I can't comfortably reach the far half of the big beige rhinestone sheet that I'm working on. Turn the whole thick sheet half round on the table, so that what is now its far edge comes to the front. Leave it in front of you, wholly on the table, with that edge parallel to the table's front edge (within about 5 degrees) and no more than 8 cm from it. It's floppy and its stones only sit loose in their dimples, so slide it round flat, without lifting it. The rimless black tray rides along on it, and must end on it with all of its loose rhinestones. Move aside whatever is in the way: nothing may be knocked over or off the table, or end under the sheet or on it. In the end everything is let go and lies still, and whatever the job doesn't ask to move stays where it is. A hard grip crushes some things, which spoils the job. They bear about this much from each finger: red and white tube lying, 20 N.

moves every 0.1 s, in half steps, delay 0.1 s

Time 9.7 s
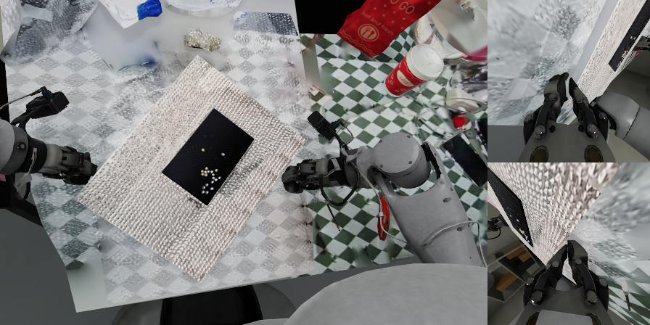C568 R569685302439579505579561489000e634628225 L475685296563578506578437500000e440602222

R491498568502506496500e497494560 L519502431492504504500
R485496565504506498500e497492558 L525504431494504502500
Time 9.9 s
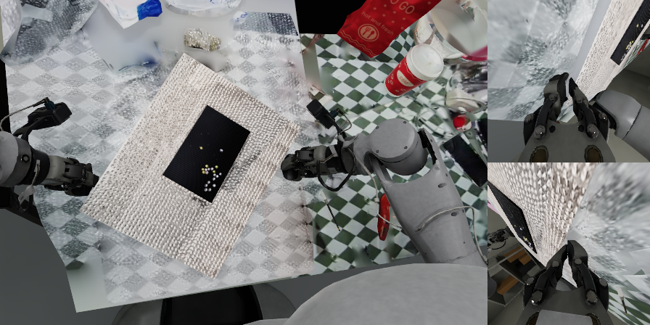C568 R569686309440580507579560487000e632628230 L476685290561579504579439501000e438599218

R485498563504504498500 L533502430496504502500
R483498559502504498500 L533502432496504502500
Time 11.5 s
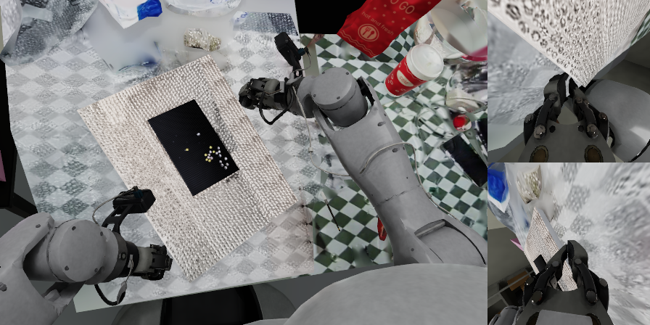C568 R545684350444573538576564488000e609623254 L514686254562579496579438500000e438597198

R441498513510496500500 L571496481500502492500
R438500505508494500500 L571496487500502494500
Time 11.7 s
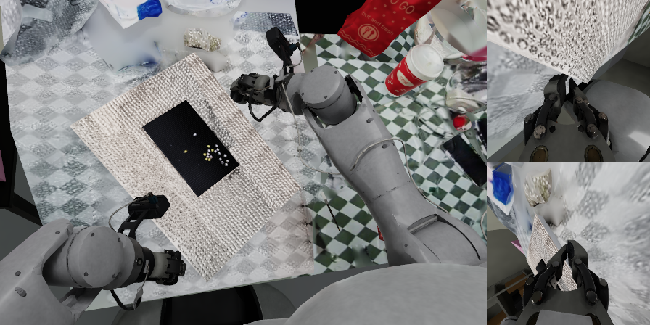C568 R539684352444572541576565491000e606622256 L520686252563577495577436500000e441600197

R438500501506492500500 L574496491500502494500
R440500497504492500500 L572494495502502494500
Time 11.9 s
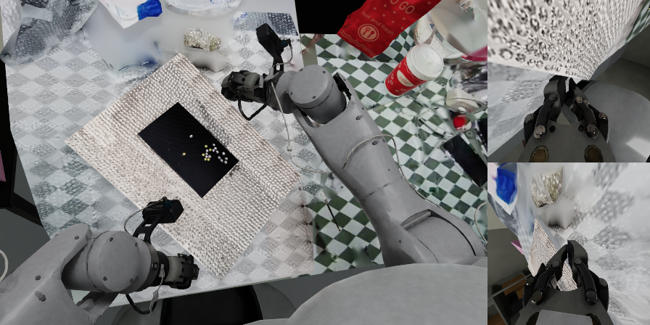C568 R533684353443571542576565495000e602620258 L529686250565576494576435499000e444604197

R440500491502490500500 L570494499502502494500e540536496
R439500487502488500500 L574494501e546538498
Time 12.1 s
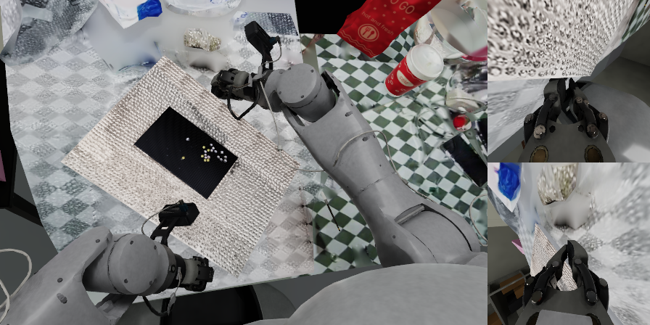C568 R527684353442570542576565497000e599618259 L535686249566575493575434498000e448607197

R441500485502488500500 L570496501500500496500
R443500477502484500500 L568498503502502496500
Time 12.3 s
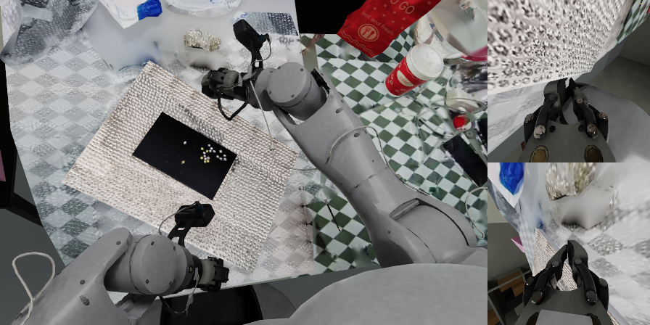C568 R523684352441570540576565500000e597617260 L541685249567574493574433499000e451610197

R441500471502482500500 L572498507
R445502468502484500500 L568496507
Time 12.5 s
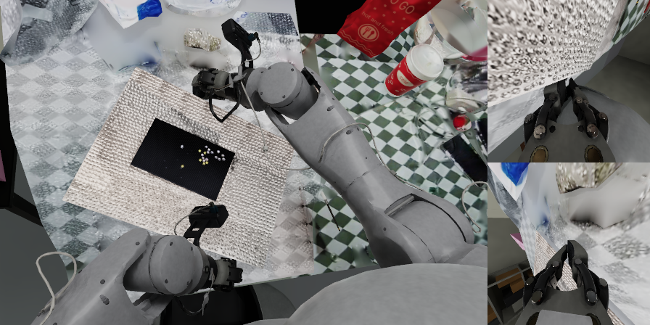C568 R516683350438569537576565506000e594615262 L550685249567574493574433498000e456613198

R448504464500484500500 L563496511500502498500
R454504462500482498500 L555500514
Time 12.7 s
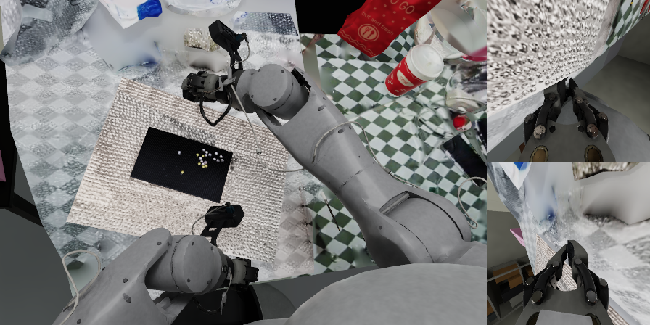C568 R512683348436568535575565509000e593614262 L554685249568573493573432498000e459616200

R460504464500484498500 L549498514
R475504475498490498500 L531498511
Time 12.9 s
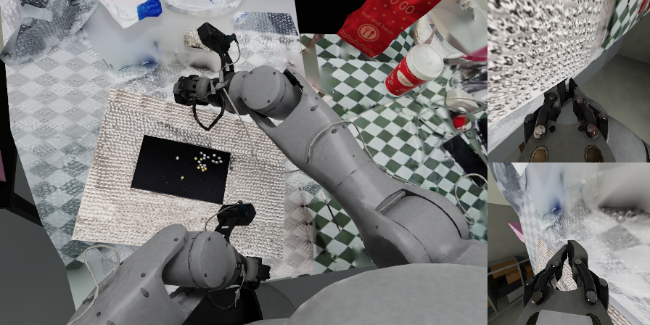C568 R507683344434569531575565515000e591613263 L561685250568573492573432497000e463618202

R481504479498492500500 L522500509
R483502477500490500500 L520502509
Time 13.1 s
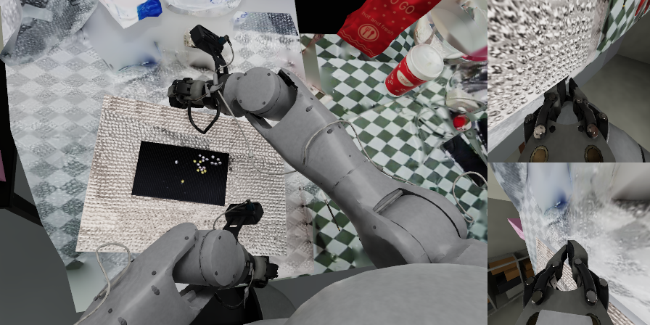C568 R506683343434569530574565516000e590613263 L563685250568573492573432497000e465619203

R483504475500490498500 L520500509
R485506477498492498500 L516500509
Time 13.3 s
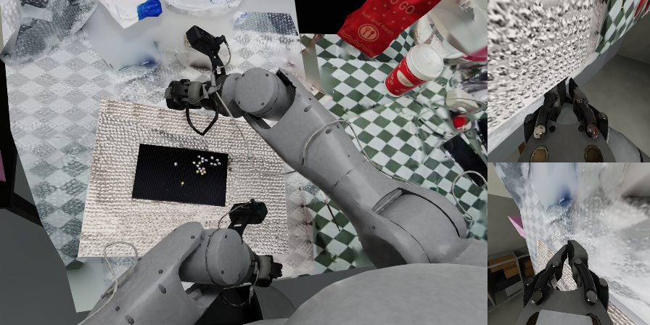C568 R504683341433569528574565519000e590613263 L566685251568573492573432497000e467620203

R487504481498494500500e504498506 L514500509
R493504486e508498508 L508500508
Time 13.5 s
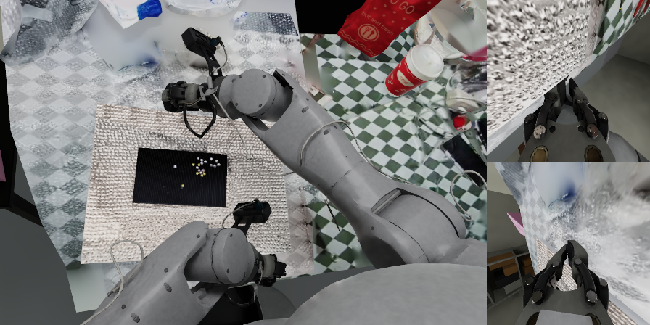C568 R502683339432568526573566519000e590613263 L567685251568573492573432497000e468621204

R500508490500496496500 L506500508
R497506488500494496500 L508500508
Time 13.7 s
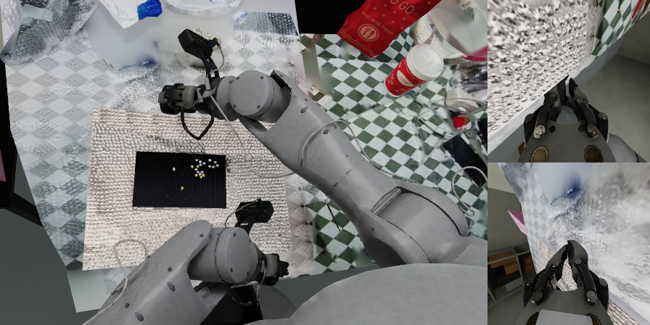C568 R502683339432568526573565521000e590612264 L568685251568573492573432497000e468621204

R495506484500494498500 L510500508
R493506484 L508500508
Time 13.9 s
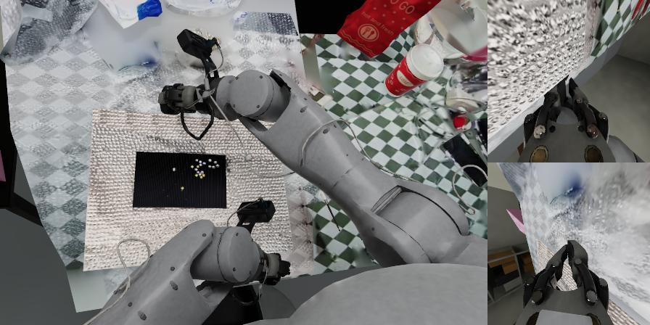C568 R501683338432569525573565522000e590612264 L569685252568573492573432497000e469621205

R495506488 L504500506e510504496
R498506492 L500500506e508502494
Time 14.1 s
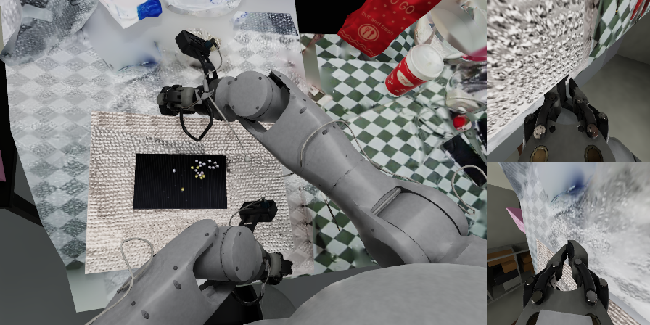C568 R501683338432569525573565522000e590612264 L570685252568573492573432497000e470621205

R500506492 L498500504
R502506492 L498500504
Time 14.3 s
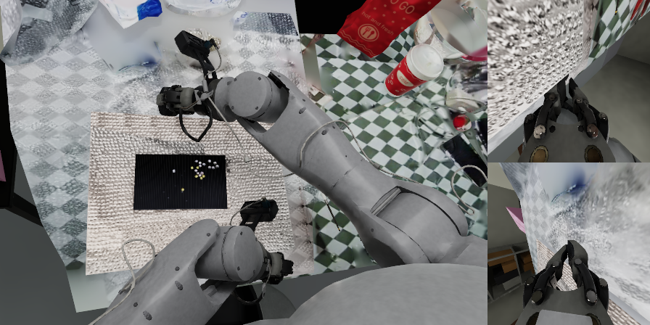C568 R501683338432569525573565522000e590612264 L570685252568573492573432497000e471622204

R502506494 L498500504
R502506496 L498500504
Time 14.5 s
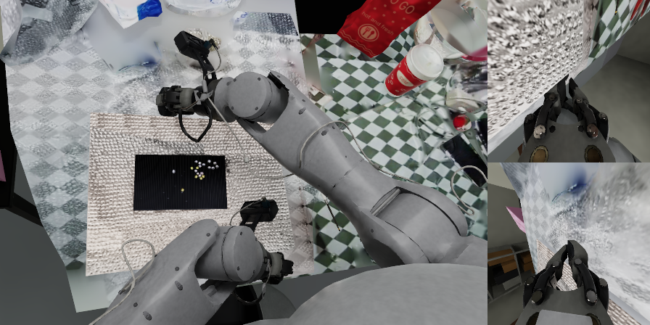C568 R500683337431568525573565522000e590612263 L570685252568573492573432497000e471622204

R502506496 L498500504
R502504496 L498500504
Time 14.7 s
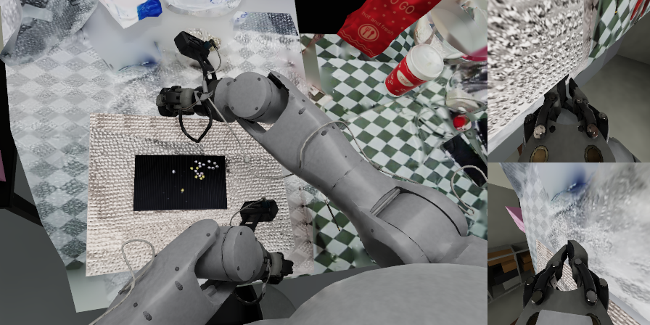C568 R501683337432569524573565522000e590612263 L570685252568573492573432497000e471622204

R502504496
R511500512498504500500 L486498497
R519500527498508500500 L473496489
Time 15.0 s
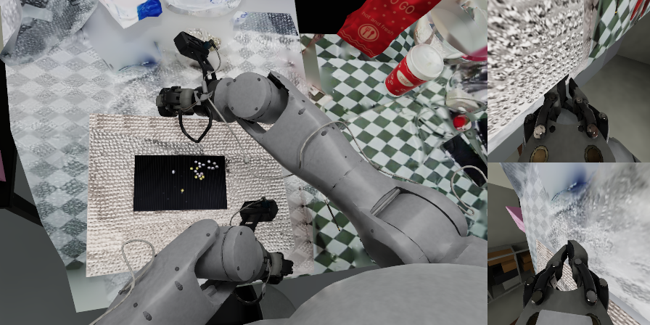C568 R501683337432569524573565522000e590612264 L569685252568573492573432497000e470621204

R529472525500508500500 L474476493
R533438519 L484454497
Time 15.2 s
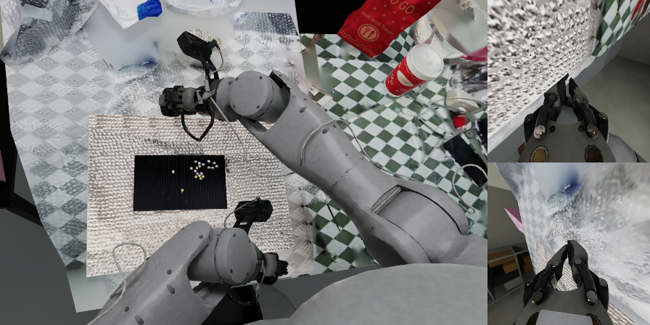C568 R504683339433570525574564519000e592613263 L565683252567574493574433497000e467620203

R558426507504502502540 L472436509
R586434504502500500540 L455432516
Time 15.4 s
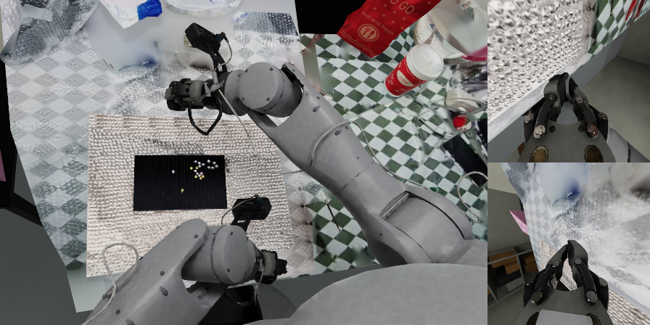C568 R507675339432569525574565519009e598617261 L563677253568573493573432497000e464619202

R592454504502502500540 L447448522500502500540
R584466506504502502540 L451464524502502500540
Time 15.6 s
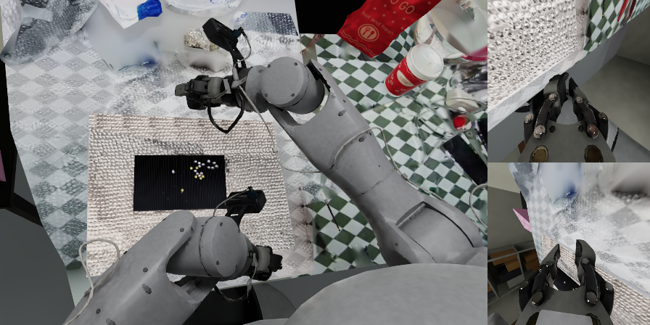C568 R516670338433570525574564519041e605620259 L558671255568573493573432497009e461617203

R578474502502502502540 L453472522500502500540
R552484506502502500540 L472482511500502500540
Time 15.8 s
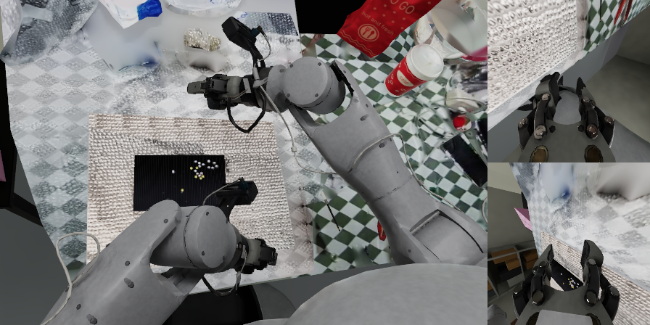C568 R524668337432569525573565520069e610622257 L553669258567574493574432497042e458616204

R552484508502504500540 L471484513500502500540e490494498
R562480501502502500538 L461480514498502498540e484490499
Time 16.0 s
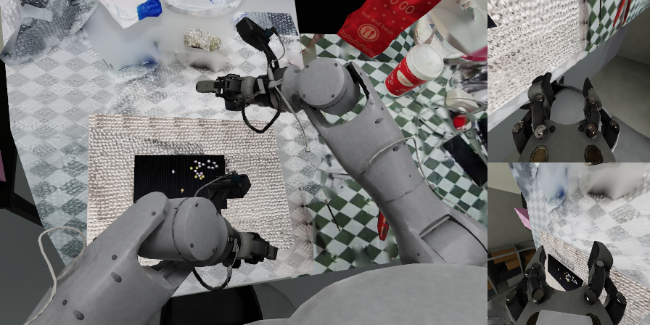C568 R527667337432569525574565520097e614622256 L550667259567574493574432496071e456615204

R580478504502502500524 L449478522498500498540
R552486508502502500510 L468488511498500500536
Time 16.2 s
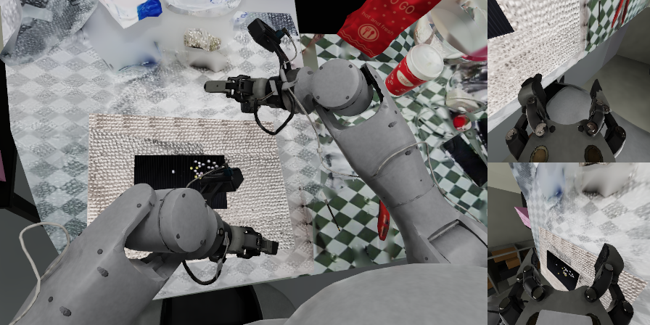C568 R535665337432569525574565520119e618623254 L545665262568573493573432497099e454614204

R552486508 L469488513500500500522
R562480501 L461482514498502498508
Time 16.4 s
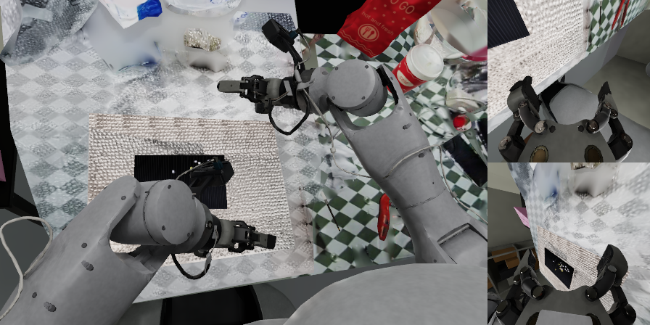C568 R538664336432569525574565520120e622623253 L542664263568573493573432497119e452612204

R580480504 L447482522
R552486506 L467490514
